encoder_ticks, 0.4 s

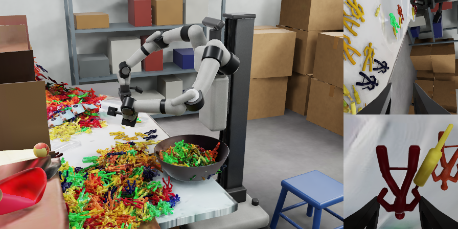R joints -65 61 -91 -58 -95 -47 9, 322 -523 81, 0 -15 -99, 7 99 -15, 42. L joints -38 24 -42 -82 77 70 -36, 397 -73 169, -32 -88 -35, -34 -24 91, 22. Camera 853 1689 836, -33 -88 -34, -93 36 0
1308,2739,1015,1389,972,1516,2146,42,1611,2317,1569,1112,2925,2846,1640,22

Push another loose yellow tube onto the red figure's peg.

1398,2718,1091,1440,907,1541,2156,37,1610,2319,1573,1112,2926,2844,1636,24
